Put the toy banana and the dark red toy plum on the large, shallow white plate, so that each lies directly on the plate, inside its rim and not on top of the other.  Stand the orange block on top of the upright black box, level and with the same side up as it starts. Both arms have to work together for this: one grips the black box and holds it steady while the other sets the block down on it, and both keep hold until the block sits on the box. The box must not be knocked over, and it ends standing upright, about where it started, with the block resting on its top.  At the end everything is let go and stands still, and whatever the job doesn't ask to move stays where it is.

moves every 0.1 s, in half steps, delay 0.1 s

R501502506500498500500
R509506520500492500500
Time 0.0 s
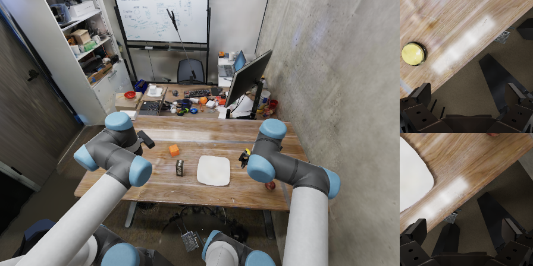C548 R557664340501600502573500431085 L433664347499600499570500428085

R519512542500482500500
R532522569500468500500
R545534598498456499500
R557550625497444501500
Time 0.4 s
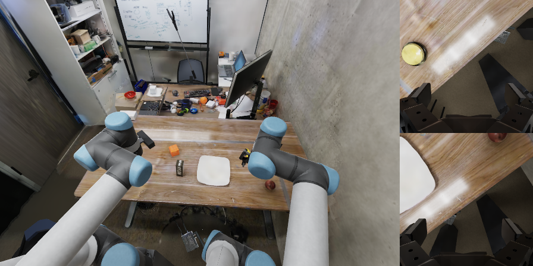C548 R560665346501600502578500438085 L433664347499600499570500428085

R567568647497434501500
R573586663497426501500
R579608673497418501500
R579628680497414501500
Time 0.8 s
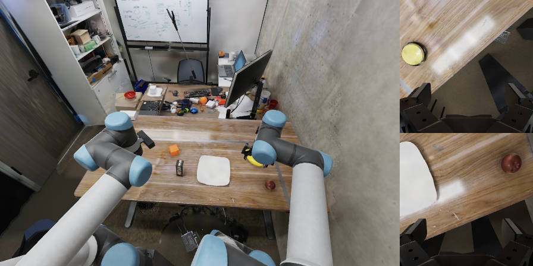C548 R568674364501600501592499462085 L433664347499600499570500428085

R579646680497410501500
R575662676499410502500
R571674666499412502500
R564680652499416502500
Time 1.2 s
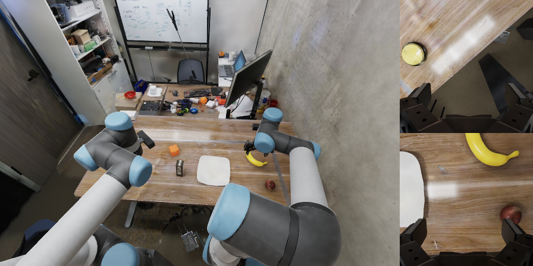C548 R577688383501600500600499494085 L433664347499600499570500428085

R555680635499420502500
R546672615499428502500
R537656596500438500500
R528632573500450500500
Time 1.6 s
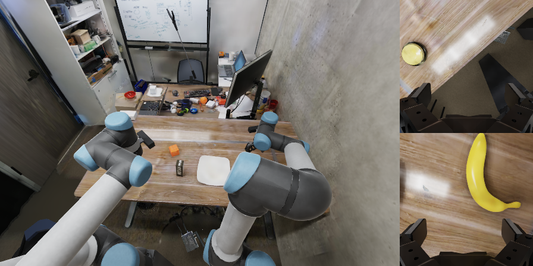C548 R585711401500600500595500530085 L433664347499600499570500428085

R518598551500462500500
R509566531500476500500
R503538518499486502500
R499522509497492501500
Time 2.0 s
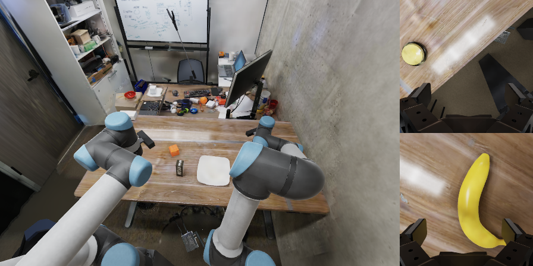C548 R587722407500600501590500544085 L433664347499600499570500428085

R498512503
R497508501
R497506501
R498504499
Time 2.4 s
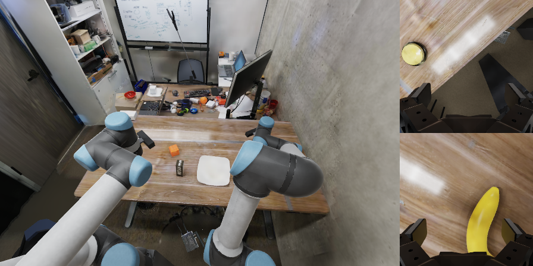C548 R587723408500600500589500545085 L433664347499600499570500428085

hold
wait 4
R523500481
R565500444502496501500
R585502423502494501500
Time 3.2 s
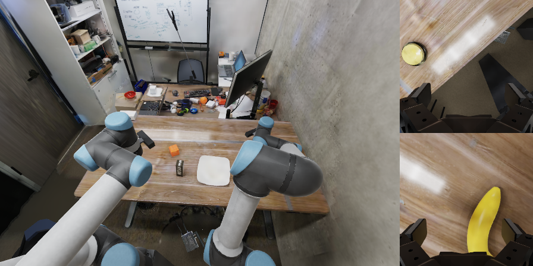C548 R588724407500600499589501546085 L433664347499600499570500428085

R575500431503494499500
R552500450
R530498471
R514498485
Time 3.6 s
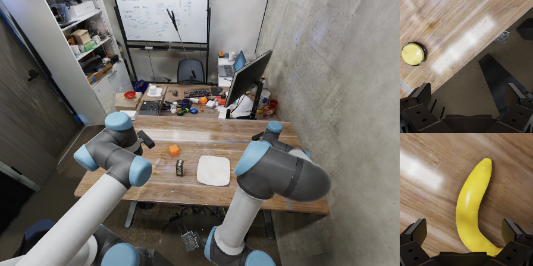C548 R597724399500600500588500548085 L433664347499600499570500428085

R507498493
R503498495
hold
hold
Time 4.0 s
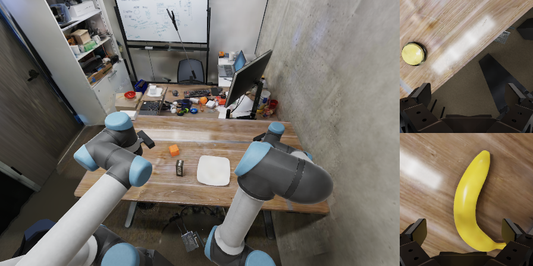C548 R598724398500600500588500548085 L433664347499600499570500428085

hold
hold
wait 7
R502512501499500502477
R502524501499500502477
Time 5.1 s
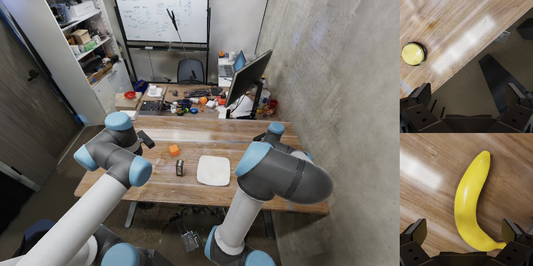C548 R598724398500600500588500548085 L433664347499600499570500428085

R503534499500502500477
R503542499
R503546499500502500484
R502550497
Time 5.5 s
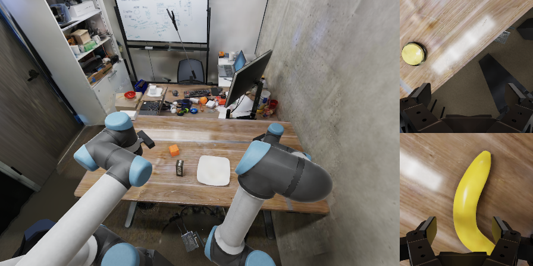C548 R598728399500600500588500548062 L433664347499600499570500428085

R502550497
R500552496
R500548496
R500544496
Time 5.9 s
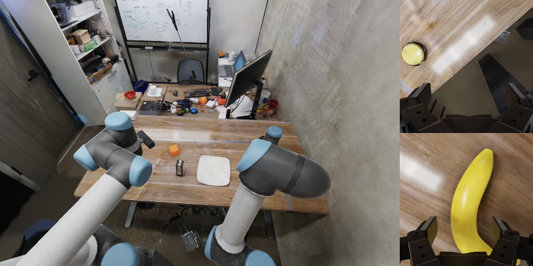C548 R598733399500600500588500547062 L433664347499600499570500428085

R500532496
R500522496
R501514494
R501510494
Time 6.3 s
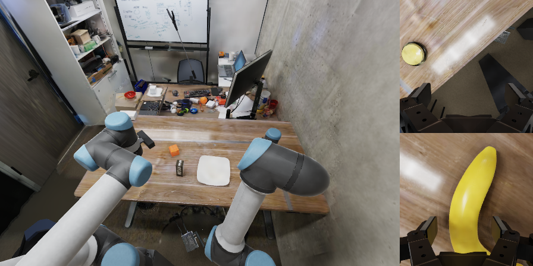C548 R598737399500600500588500547062 L433664347499600499570500428085

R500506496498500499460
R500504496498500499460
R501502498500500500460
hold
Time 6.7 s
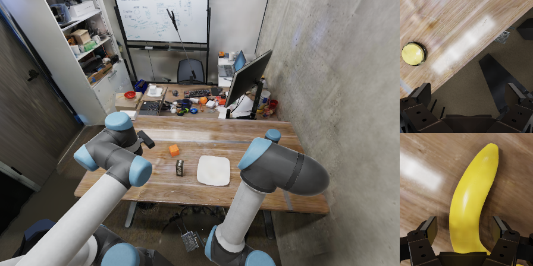C548 R598738398500600500588500547058 L433664347499600499570500428085

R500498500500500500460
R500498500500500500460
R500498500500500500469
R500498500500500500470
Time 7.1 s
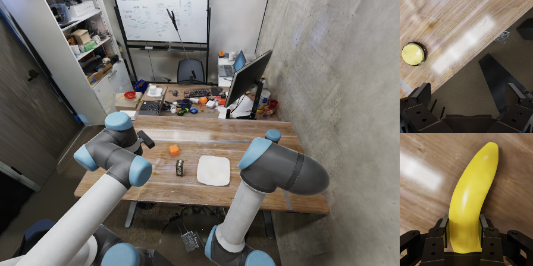C548 R598738398500600500588500547030 L433664347499600499570500428085

R500498500500500500470
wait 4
R500486500
R500474500
R500462500
R501454503
R502448504
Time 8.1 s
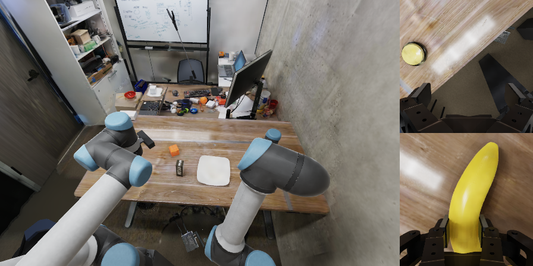C548 R598736398500600499588501547030 L433664347499600499570500428085

R502444504
R502442504
R501442506
R501452506
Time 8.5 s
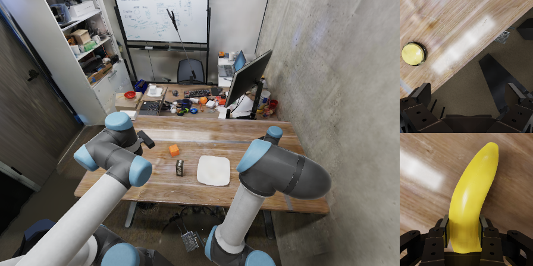C548 R598730397500600499588501547030 L433664347499600499570500428085

R501464506
R501476506
R501482506
R501486506
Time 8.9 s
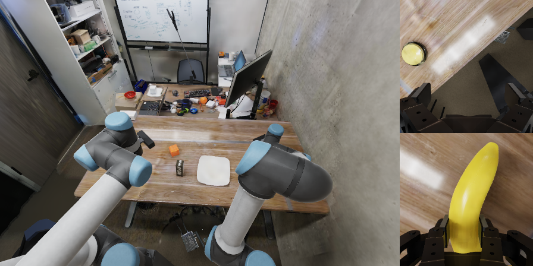C548 R598727398500600499588501547030 L433664347499600499570500428085

R502490504
R502492504
R501496503
hold
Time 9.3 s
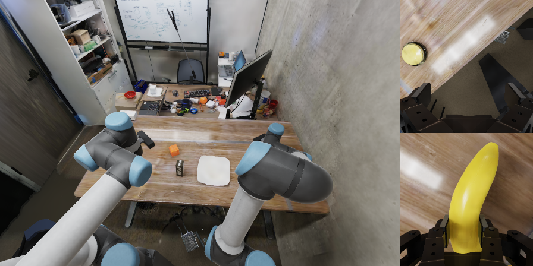C548 R598725398500600500588500547030 L433664347499600499570500428085

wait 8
R476504501
R409504507
R314504505
R214504495
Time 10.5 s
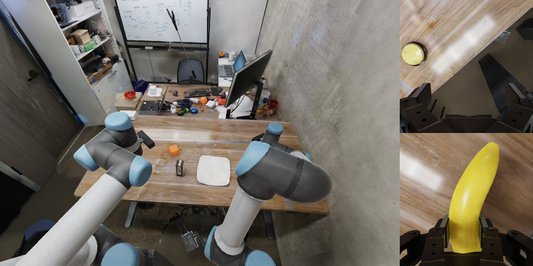C548 R592726399500600500588500547030 L433664347499600499570500428085

R249502491
R197502466
R275500465
R235502438
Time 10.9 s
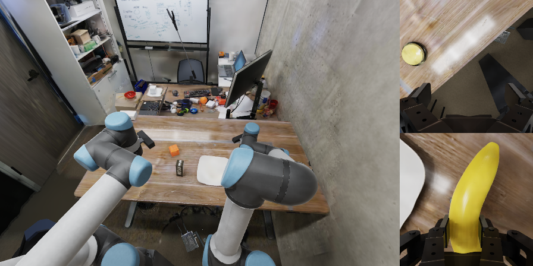C548 R558726398500600500588500547030 L433664347499600499570500428085

R301500445
R274502421
R276502409
R305502413
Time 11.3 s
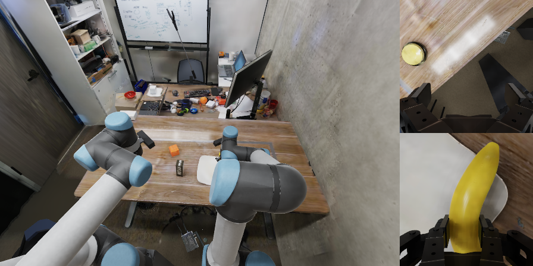C548 R535727392500600500588500547030 L433664347499600499570500428085

R359500432
R415500455
R456498473
R481498486
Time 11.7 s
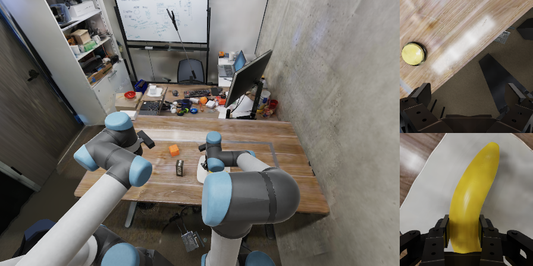C548 R515727383500600500588500547030 L433664347499600499570500428085

R491498492
R498498496
hold
hold
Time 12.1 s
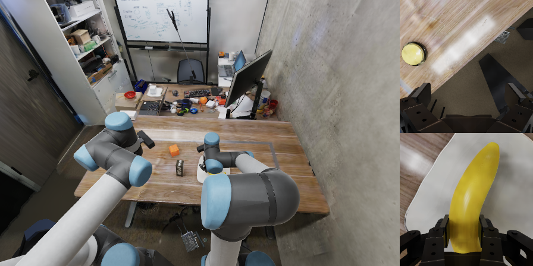C548 R514727382500600500588500547030 L433664347499600499570500428085

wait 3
R502512501
R502522501
R500532500
R500540500
R500540500
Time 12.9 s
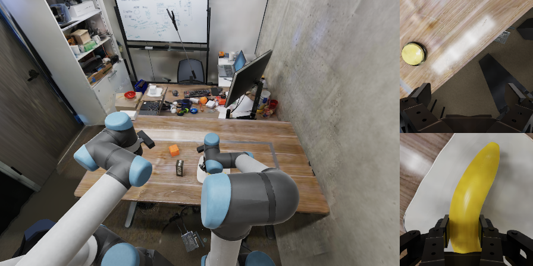C548 R514729382500600500588500547030 L433664347499600499570500428085

R500538500
R500532500
R501528498
R501522498498500499520
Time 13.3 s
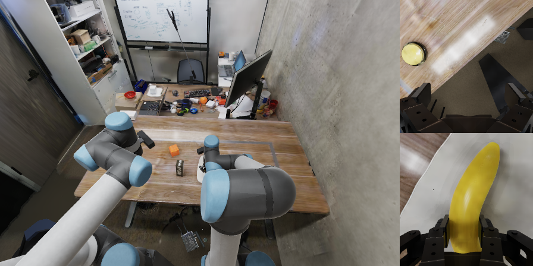C548 R514733382500600500588500547030 L433664347499600499570500428085

R501518498498500499520
R501512498498500499520
R498510499500500500520
R498496499499500502520
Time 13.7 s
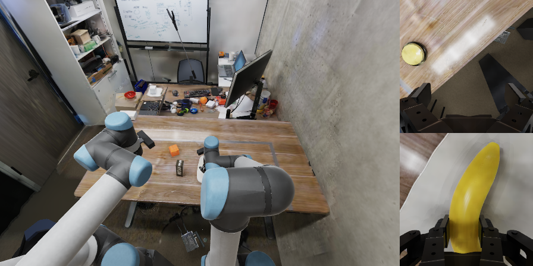C548 R514734382500600500588500547042 L433664347499600499570500428085

R498482499499500502507
R498470499
R500460500
R499452502500500500535
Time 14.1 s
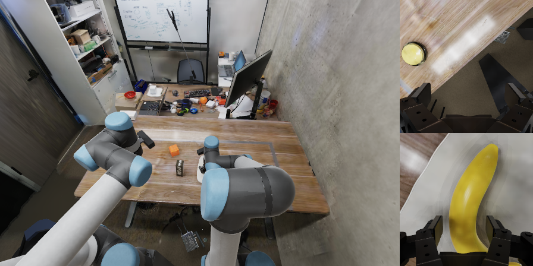C548 R514732381500600500588500547050 L433664347499600499570500428085

R501450503500500500535
R501448503500500500535
R501446503500500500535
R500458504500500500528
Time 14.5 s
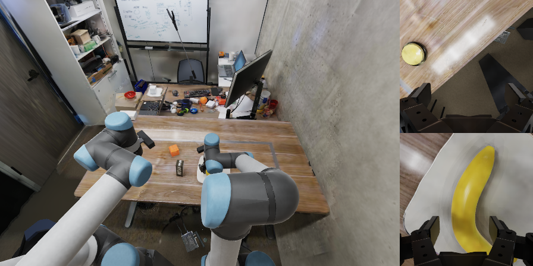C548 R514727381500600499588500547071 L433664347499600499570500428085

R500470504500500500513
R500480504
R500488504
R500492504
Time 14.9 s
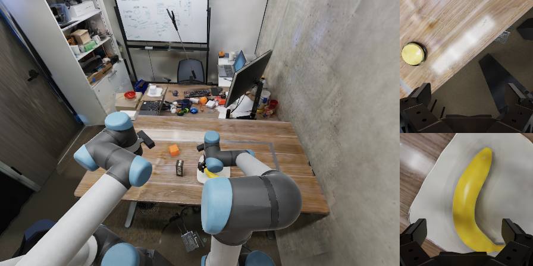C548 R514724381500600499588500547085 L433664347499600499570500428085

R500494504
R501496503
hold
hold
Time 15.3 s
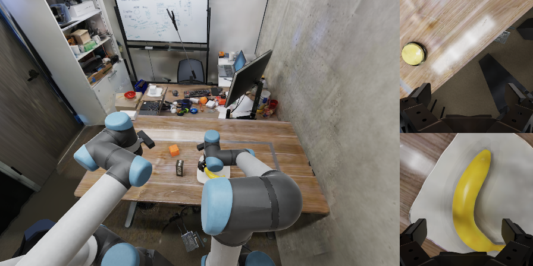C548 R514723382500600499588500547085 L433664347499600499570500428085

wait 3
R513502501
R551502505
R609504511
R674506511
R738508503
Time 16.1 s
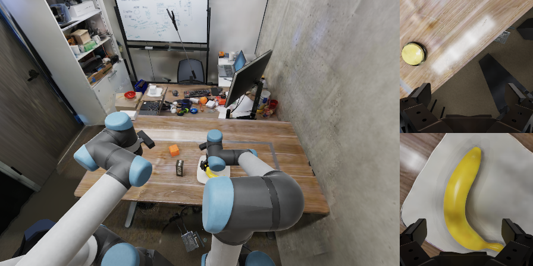C548 R522723383500600500588500547085 L433664347499600499570500428085

R700506499
R735508481
R761508459
R710508460
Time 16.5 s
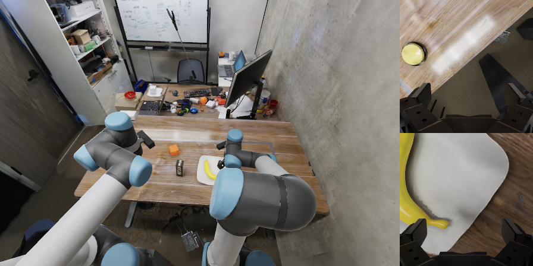C548 R549723383500600500588500547085 L433664347499600499570500428085

R734508437
R741510418
R691508427
R693508412
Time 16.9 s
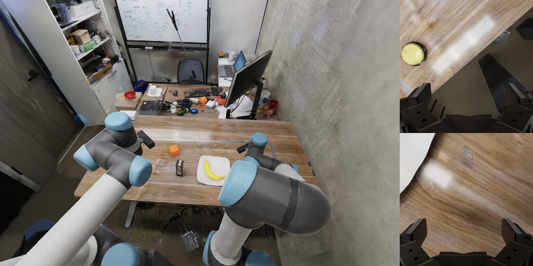C548 R578724376500600500588500547085 L433664347499600499570500428085

R679508404
R664508402
R631508417
R587506439
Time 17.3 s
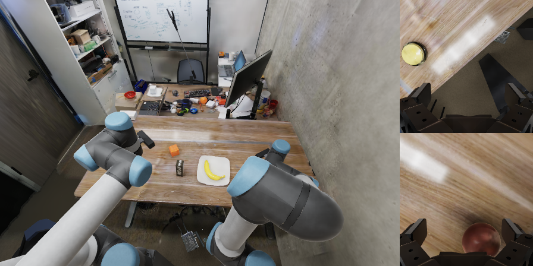C548 R597725367500600500588500547085 L433664347499600499570500428085

R549504462
R525504478
R510504487
R504504493
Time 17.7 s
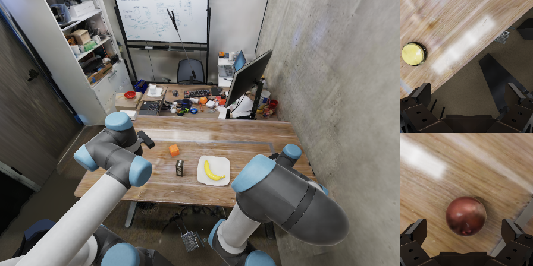C548 R605725361500600500588500547085 L433664347499600499570500428085

R500504496
hold
hold
hold
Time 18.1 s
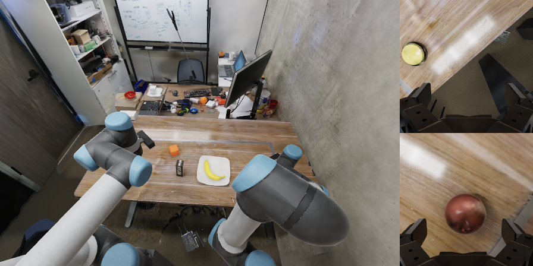C548 R605725361500600500588500547085 L433664347499600499570500428085

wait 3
R500510500
R502520501
R502532501
R502538501
R502544501
R500546500
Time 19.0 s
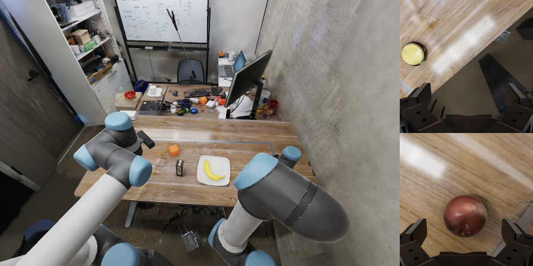C548 R605729361500600500588500547085 L433664347499600499570500428085

R500546500
R500546500
R500542500
R500538500
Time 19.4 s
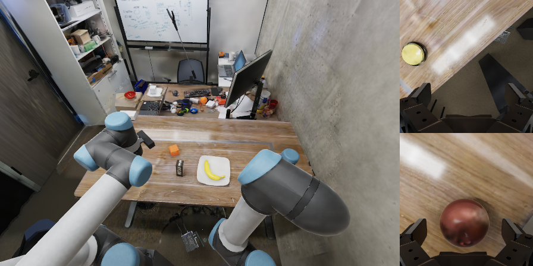C548 R606734361500600500588500547085 L433664347499600499570500428085

R500528500
R500520500
R498512499
R498508499
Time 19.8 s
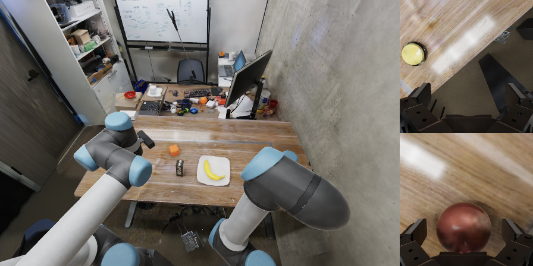C548 R606737361500600500588500547085 L433664347499600499570500428085

R498504499500500500460
R500502500500500500460
R500502500500500500460
hold
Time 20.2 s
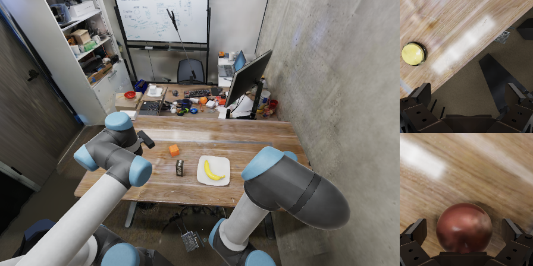C548 R606738361500600500588500547077 L433664347499600499570500428085

R500500500500500500460
R500500500500500500460
R500500500500500500460
R500500500500500500460
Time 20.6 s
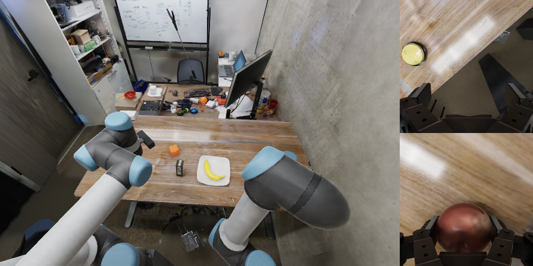C548 R606738361500600500588500547054 L433664347499600499570500428085

R500500500500500500460
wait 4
R498488499
R498476499
R498466499
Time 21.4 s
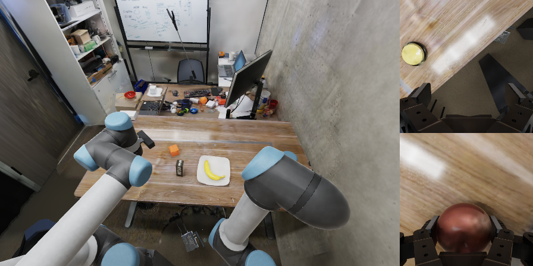C548 R606738361500600500588500547053 L433664347499600499570500428085

R500456500
R502450501
R503446502
R503444502
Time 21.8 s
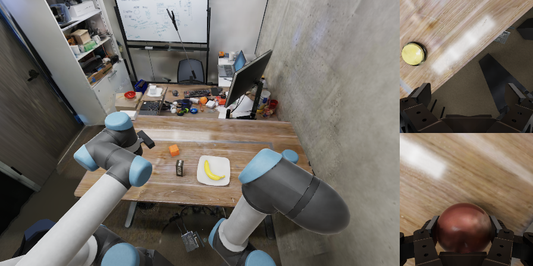C548 R605733360500600499588501547053 L433664347499600499570500428085

R503444502
R502456504
R504468505
R504478505
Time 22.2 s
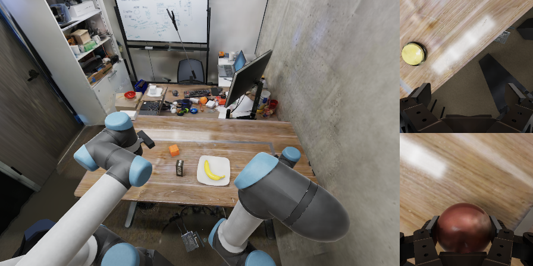C548 R605728360500600499588501547053 L433664347499600499570500428085

R504486505
R503488502
R503490502
R503492502
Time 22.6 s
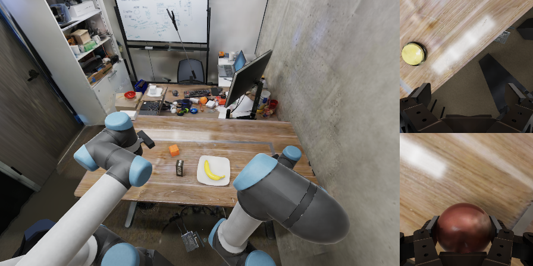C548 R605727361500600499588500547053 L433664347499600499570500428085

R503494502
R502496501
hold
hold
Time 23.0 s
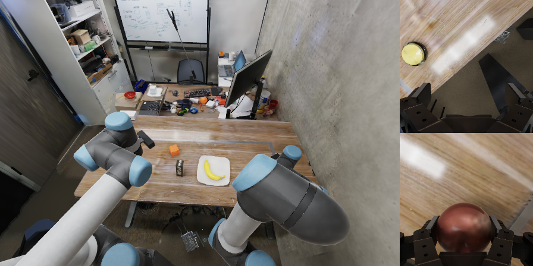C548 R605726361500600500588500547053 L433664347499600499570500428085

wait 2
R490502508500496500490
R465500530500486500490
R425498564500470500490
R374496598500450500490
R319496626499432502490
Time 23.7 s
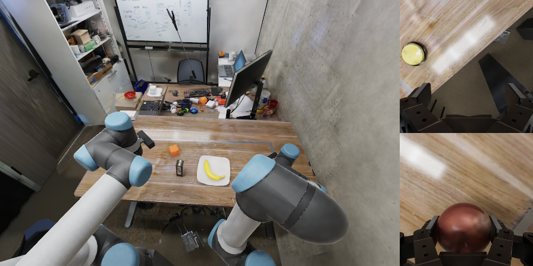C548 R600725366501600500584500554053 L433664347499600499570500428085

R267496641499418502490
R305498610499434502490
R275498606499428502490
R252498594500424500490
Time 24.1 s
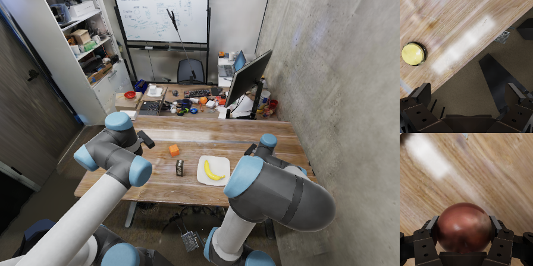C548 R579724379500600500567500574053 L433664347499600499570500428085

R297498570500440500490
R277498560500436500490
R277500546500438500490
R283500535499440502490
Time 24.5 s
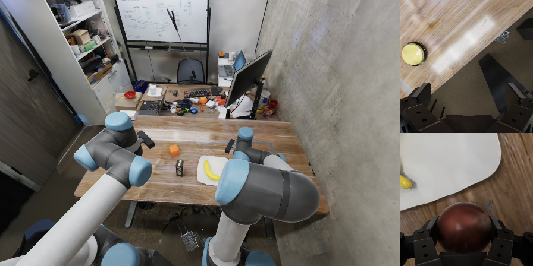C548 R550724390500600500541499591053 L433664347499600499570500428085

R319502522499450502490
R373502511499466502490
R421504506500480500490
R457504502500490500490
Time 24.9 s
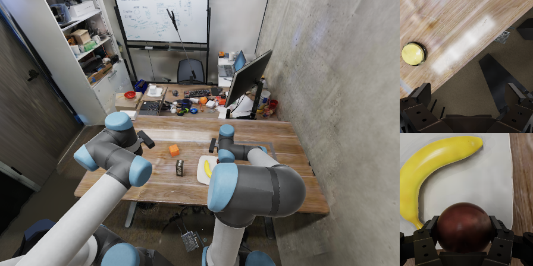C548 R531723393500600500523500597053 L433664347499600499570500428085

R478504501
R488504500
R493504500
R496504500
